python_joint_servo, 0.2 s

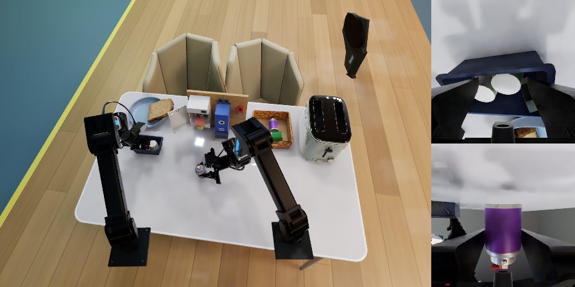R joints 27 150 67 32 -61 -53, 323 44 63, -10 91 -41, -99 -12 -4, 47. L joints 15 155 104 -32 19 33, 480 329 46, 16 -26 -95, 38 91 -18, 64. Camera -191 -28 1101, 54 0 -84, -4 -100 -3
right.servo_j([0.475, 2.618, 1.175, 0.553, -1.058, -0.929])
right.gripper.move(0.047)
left.servo_j([0.253, 2.706, 1.815, -0.562, 0.333, 0.584])
left.gripper.move(0.064)

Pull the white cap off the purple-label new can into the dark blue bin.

right.servo_j([0.426, 2.695, 1.293, 0.601, -1.147, -0.838])
right.gripper.move(0.002)
left.servo_j([0.254, 2.635, 1.802, -0.606, 0.337, 0.582])
